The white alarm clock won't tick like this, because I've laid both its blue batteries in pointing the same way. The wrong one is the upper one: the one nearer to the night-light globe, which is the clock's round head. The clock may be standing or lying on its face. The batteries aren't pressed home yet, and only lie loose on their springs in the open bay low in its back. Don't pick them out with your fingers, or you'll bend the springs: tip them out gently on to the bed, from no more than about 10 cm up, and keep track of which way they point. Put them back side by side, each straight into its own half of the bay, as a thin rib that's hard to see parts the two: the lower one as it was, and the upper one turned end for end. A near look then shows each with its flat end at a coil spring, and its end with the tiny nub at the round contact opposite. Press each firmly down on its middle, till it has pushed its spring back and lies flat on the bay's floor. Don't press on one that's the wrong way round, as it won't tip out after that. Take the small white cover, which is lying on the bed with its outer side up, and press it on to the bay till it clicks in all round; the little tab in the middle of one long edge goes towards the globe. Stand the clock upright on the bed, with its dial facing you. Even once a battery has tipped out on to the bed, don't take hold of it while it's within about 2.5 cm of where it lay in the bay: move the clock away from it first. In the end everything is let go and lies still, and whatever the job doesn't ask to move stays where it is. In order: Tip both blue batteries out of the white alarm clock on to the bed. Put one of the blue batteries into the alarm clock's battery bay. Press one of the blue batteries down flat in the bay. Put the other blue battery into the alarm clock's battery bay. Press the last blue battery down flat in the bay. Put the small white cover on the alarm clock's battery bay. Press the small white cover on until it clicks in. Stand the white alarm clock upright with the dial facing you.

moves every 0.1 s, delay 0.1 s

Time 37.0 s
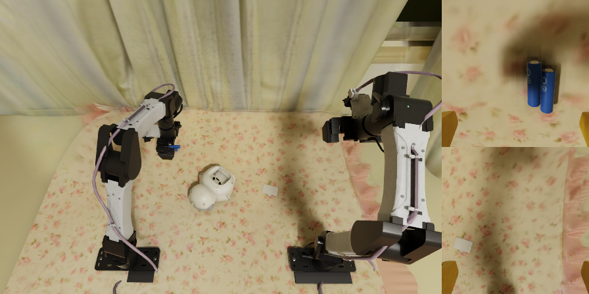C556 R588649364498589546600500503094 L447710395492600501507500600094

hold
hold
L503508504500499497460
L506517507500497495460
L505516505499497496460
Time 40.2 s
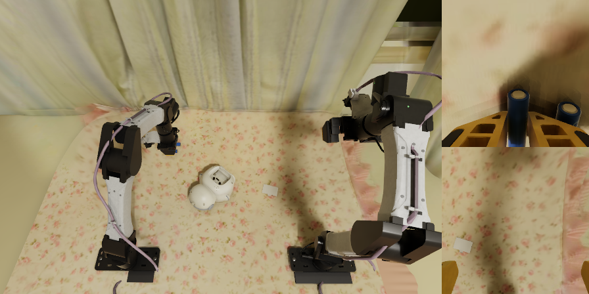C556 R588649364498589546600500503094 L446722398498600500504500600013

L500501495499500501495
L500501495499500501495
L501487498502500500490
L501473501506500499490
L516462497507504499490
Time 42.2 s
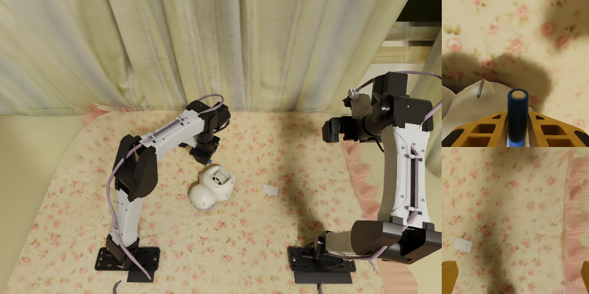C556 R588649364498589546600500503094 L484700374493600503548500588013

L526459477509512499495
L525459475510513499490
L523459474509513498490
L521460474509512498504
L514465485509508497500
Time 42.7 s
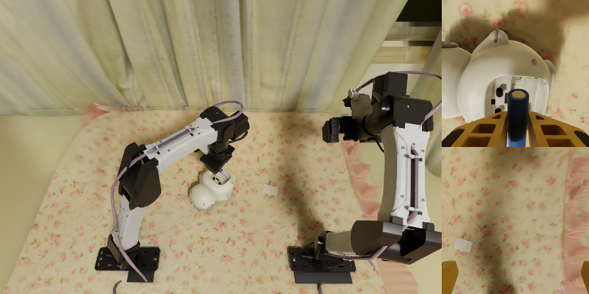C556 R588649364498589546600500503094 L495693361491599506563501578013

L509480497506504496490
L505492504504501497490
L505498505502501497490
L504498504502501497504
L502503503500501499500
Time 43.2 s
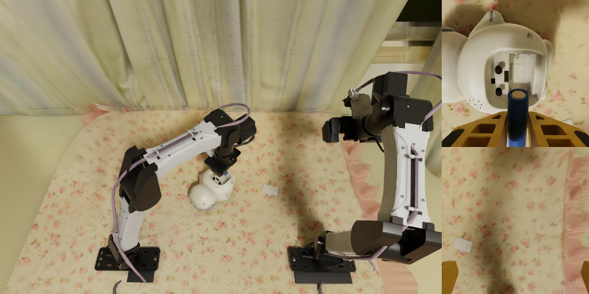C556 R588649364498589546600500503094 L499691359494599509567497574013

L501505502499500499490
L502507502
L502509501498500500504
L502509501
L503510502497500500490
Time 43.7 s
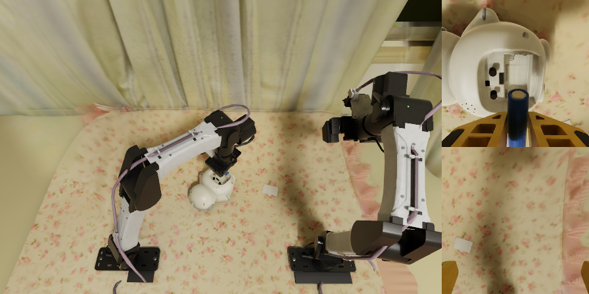C556 R588649364498589546600500503094 L499693359495599509567497574013

L503510502
L502507501498500500504
L502503500
L501501500499501500490
hold
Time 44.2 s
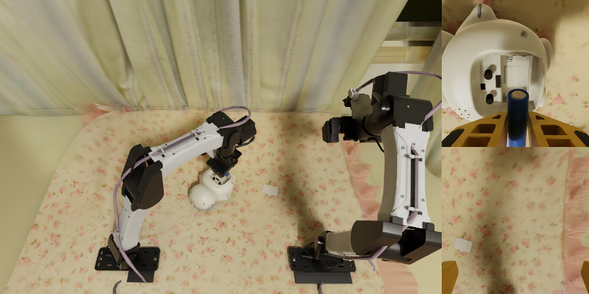C556 R588649364498589546600500503094 L500696360495600507567498574013

L500501501500500500504
L497509501496501501500
L494515501493502502490
L494516501493503502490
L494516499494503502504
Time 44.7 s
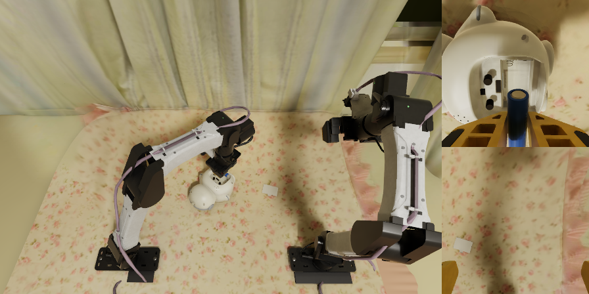C556 R588649364498589546600500503094 L499698360494600503567501574013

L496513498494503501500
L498511499495503501490
L498510500496502501490
L499510499497501501504
L499508499
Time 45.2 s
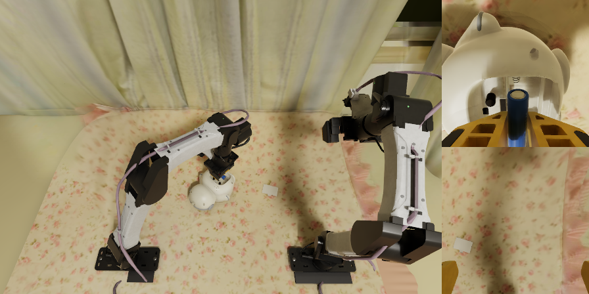C556 R588649364498589546600500503094 L497703360492600497570508571013

L499508499498500501490
L499509499
L499508500498500501504
L500506500
L500504500499500501490
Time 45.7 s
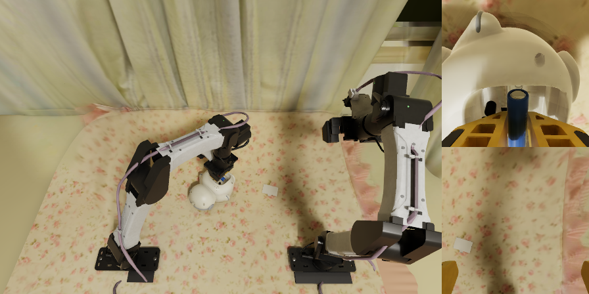C556 R588649364498589546600500503094 L496706360491600496570509571013

L500502500
L500501500500500501504
hold
L501501500500500500490
hold
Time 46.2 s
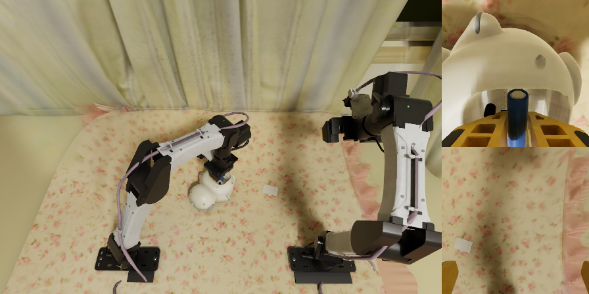C556 R588649364498589546600500503094 L496706360491599495570510571013

L501502500499500500504
L501501500499500500514
hold
L500501500500500500496
L500501500500500501491
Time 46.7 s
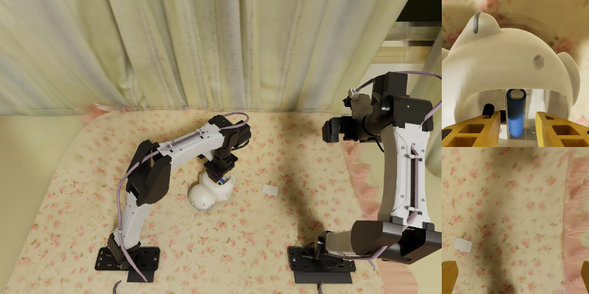C556 R588649364498589546600500503094 L497706360491599495570510571023

hold
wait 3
L504482499503501496500
L507464498507502491500
L507465498507502492500
L505467499507501492500
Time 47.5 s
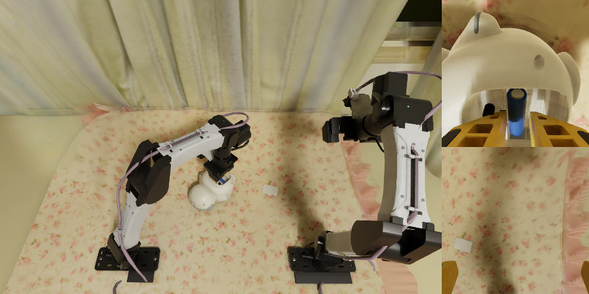C556 R588649364498589546600500503094 L497704360493600497570507571016

L504480499504501495500
L503490499502501498500
L502495499501501499500
L502497500501501499500
L502500499500500500500
L501503499499500501500
L501506500
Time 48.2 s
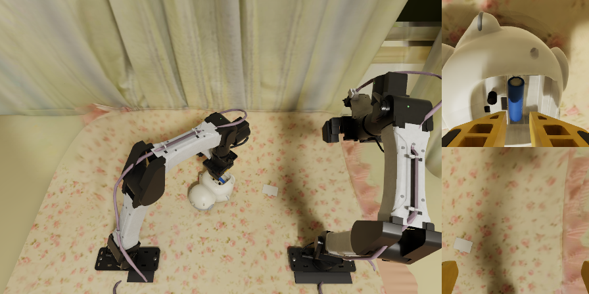C556 R588649364498589546600500503094 L497702360494600498570506571016

L501506500499500501500
L501502500
hold
hold
L502498500
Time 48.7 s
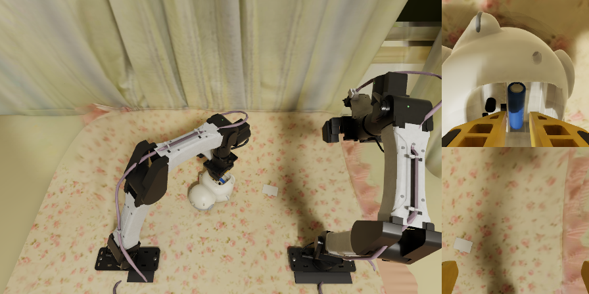C556 R588649364498589546600500503094 L497704360493600497570508571016

L502498500
L502498500
L501498500
L501498500
L501498500
L501498500
L501498500
L501498500
L501498500
L501498500500500500490
L501498500500500500490
L502498501
L502498501
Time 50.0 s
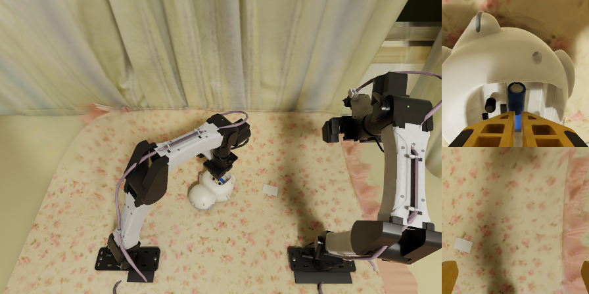C556 R588649364498589546600500503094 L497704360493600497570508571003

L502498501
L502498501
L500505499
L497511497499500501500
L493518493
L490521491
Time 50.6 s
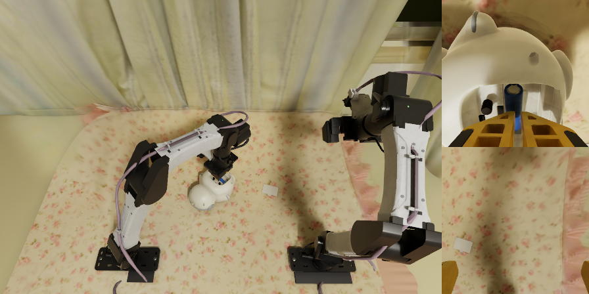C556 R588649364498589546600500503094 L497705360493600497570507571003

L487523488498500502500
L500500500500500500500
L500500500500500500500
L502501502
L502501502
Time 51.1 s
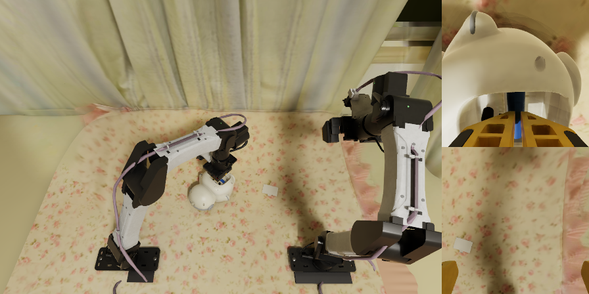C556 R588649364498589546600500503094 L496707360494600498570505571003

L495513495499500501500
L488525489497501503500
L487527487496501504500
L494510493495500506500
L500494499494500507500
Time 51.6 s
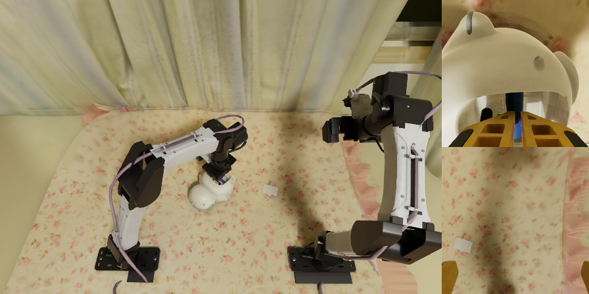C556 R588649364498589546600500503094 L497707360497600501570501571003

L502478501498500502500
L505463504506501493500
L504450503510501489500
L502439501512500486500
L501448501510500488500
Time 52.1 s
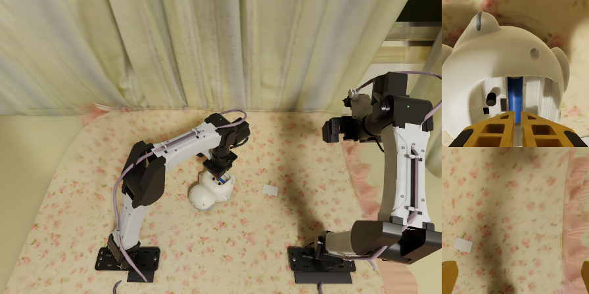C556 R588649364498589546600500503094 L497700360496600500570503571003

L501465500507500492500
L500487500502500497500
L499498499500500500500
L499501499500500501500
L499504500499500502500
L499507499
L500509499498500502500
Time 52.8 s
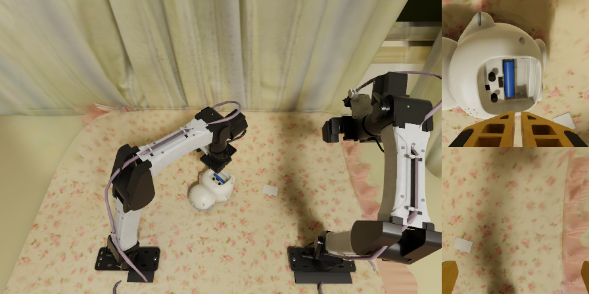C556 R588649364498589546600500503094 L497693361503600505570495571003

L500509499497500503500
L499508498497500503500
L500505500
hold
L500498500
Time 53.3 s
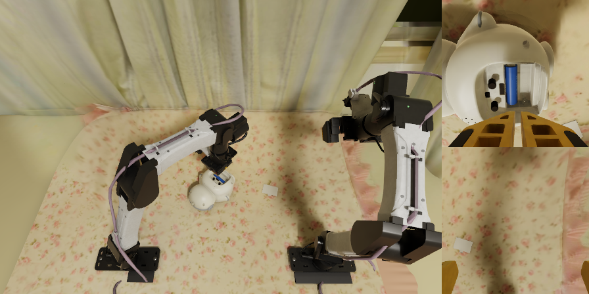C556 R588649364498589546600500503094 L497696361500600502570499571003

L500498500
L500498500
L500498500
L500498500
L500498500
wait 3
L496498507501509500527
L492497513501517501527
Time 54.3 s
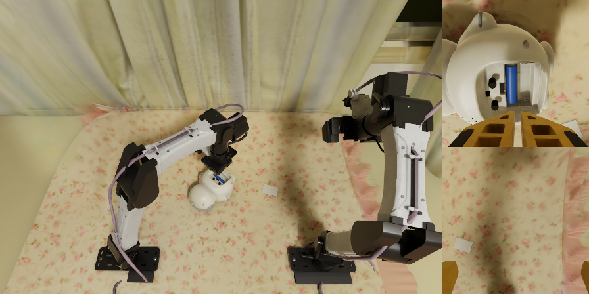C556 R588649364498589546600500503094 L497696361500600502571498570017

L489497518502524501512
L486498522502527502500
L485499522502529503500
L485499522502530503500
L483500522502530503500
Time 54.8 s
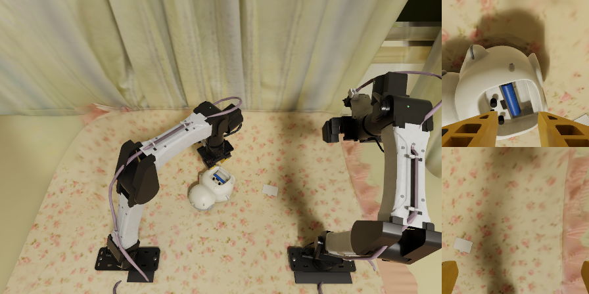C556 R588649364498589546600500503094 L494694367501600503587498549029

L482500522502530504500
L481500522502531504500
L482500522503531504500
L480500522503531505500
L480500521503531505500
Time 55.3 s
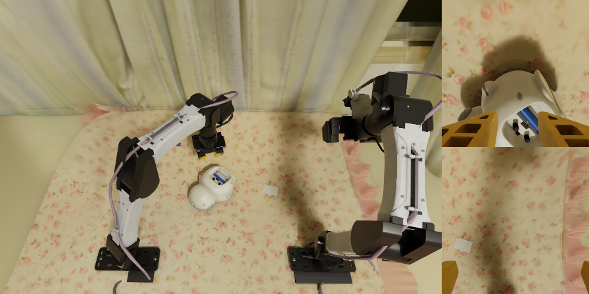C556 R588649364498589546600500503094 L489693374501600504599499516029

L479501521502531505500
L479502521502531505500
L478502521502531505500
L478502521502531506500
L478502520501531506500
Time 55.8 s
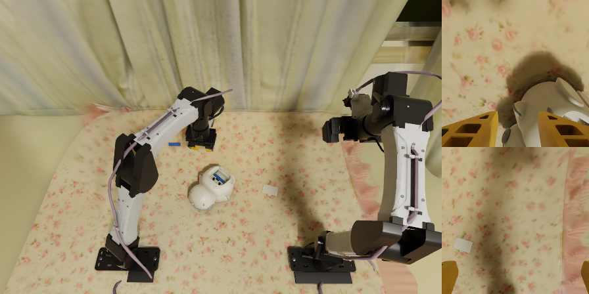C556 R588649364498589546600500503094 L483692381500600505598501480029

L477503520501531506500
L477503519501531505500
L476503519501531505500
L476503518500531506500
L476504518500531506500
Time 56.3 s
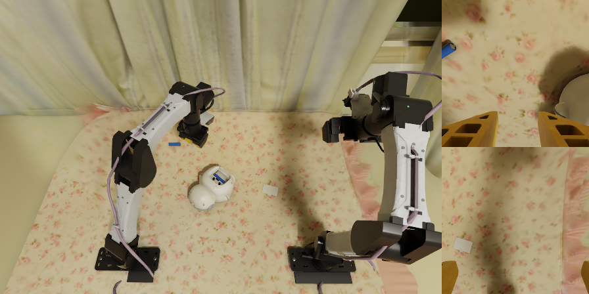C556 R588649364498589546600500503094 L476693388498600506584504447029

L476505517500531506500
L475505516500531506500
L475505516500531506500
L475505517499531505500
L475506517499531505500
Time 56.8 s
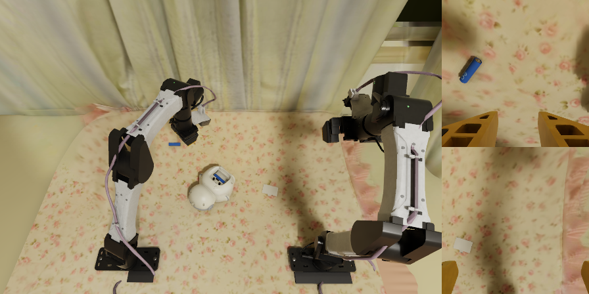C556 R588649364498589546600500503094 L467694392496600505560507420029

L475507516499531505500
L474507515499531505500
L475507515499531505500
L474508515499530505500
L474509515498530505500
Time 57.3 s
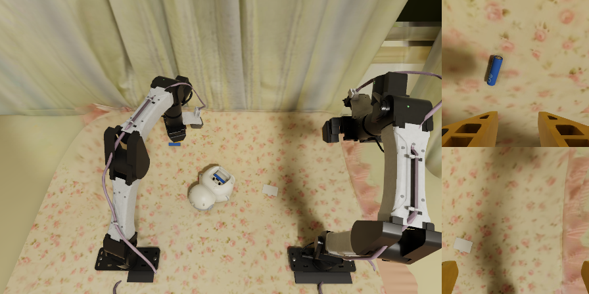C556 R588649364498589546600500503094 L458696397494600504528506404029

L478517514497527504500
L483523513497522502500
L488524510497517501500
L492524504496512500500
L494524500495507500500
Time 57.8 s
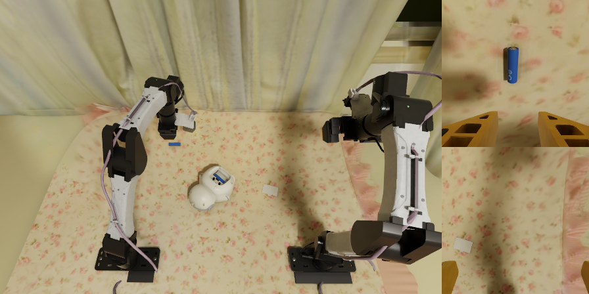C556 R588649364498589546600500503094 L451701402493600505499505400029

L497524499495504499500
L498522498495502499500
L499520497495501498500
L499519497496500498500
L499519498496500497500
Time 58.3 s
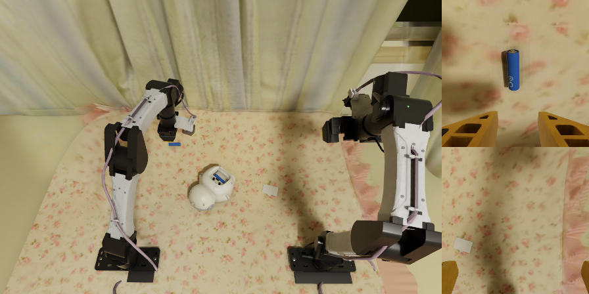C556 R588649364498589546600500503094 L450705403494600503496503400029

L499519497496500498500
L499517496496500498500
L499514496496500498500
L499512496497500499500
L499511496497500499500
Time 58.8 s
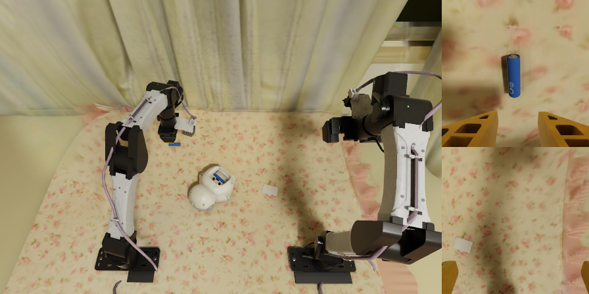C556 R588649364498589546600500503094 L451708403495600502496502400029

L499511496497500499500
L499510496497500499500
L499510496497500499500
L499510496497500499500
L499510496497500499500
L499510496497500499500
L499509497
L499506498
L500503499
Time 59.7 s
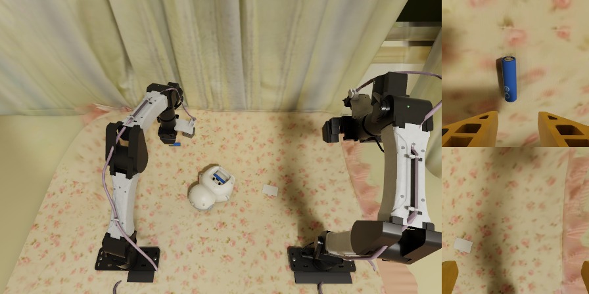C556 R588649364498589546600500503094 L450710402495600500496499400029

hold
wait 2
L501509503499500498500
L501516506499499496500
L501516505499499496500
L501516502498499497500
